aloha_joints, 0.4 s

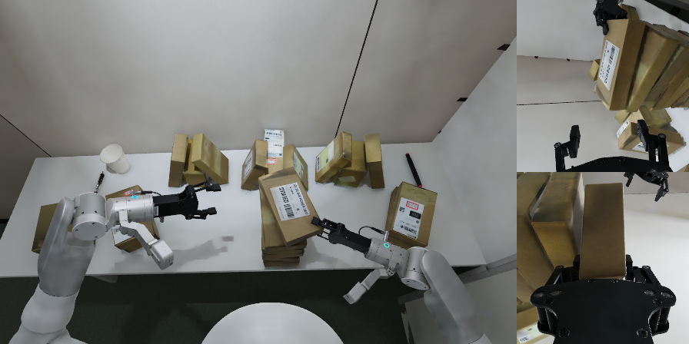R joints -10 61 4 -122 -18 -39 12, 367 -117 292, 40 92 1, 2 -2 100, 43. L joints -48 69 20 -110 -28 -19 -65, 393 142 396, 30 -88 -37, -37 25 -90, 70. Camera 105 -3 1030, 50 5 -87, 2 -100 -4
[-0.840, 1.207, 0.356, -1.924, -0.482, -0.336, -1.126, 0.99, -0.177, 1.072, 0.069, -2.130, -0.321, -0.686, 0.207, 0.60]

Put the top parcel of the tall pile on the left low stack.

[-0.876, 1.198, 0.409, -1.881, -0.456, -0.365, -1.092, 1.00, 0.134, 1.077, -0.172, -2.036, -0.104, -0.728, 0.289, 0.00]
